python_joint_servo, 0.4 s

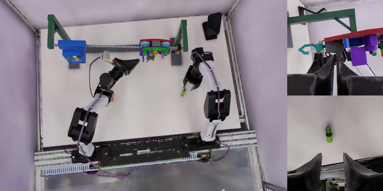R joints 0 117 90 -72 -6 32, 316 -266 69, -17 11 -98, -53 -85 0, 39. L joints -24 110 56 59 21 -86, 441 8 224, 71 -70 6, -11 -2 99, 3. Camera 40 21 1391, 19 -3 -98, -10 -99 1
right.servo_j([0.000, 2.050, 1.571, -1.262, -0.102, 0.558])
right.gripper.move(0.039)
left.servo_j([-0.412, 1.921, 0.974, 1.026, 0.365, -1.492])
left.gripper.move(0.003)

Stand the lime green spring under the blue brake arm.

right.servo_j([0.003, 2.170, 1.681, -1.411, -0.187, 0.516])
right.gripper.move(0.038)
left.servo_j([-0.412, 1.921, 0.974, 1.025, 0.365, -1.492])
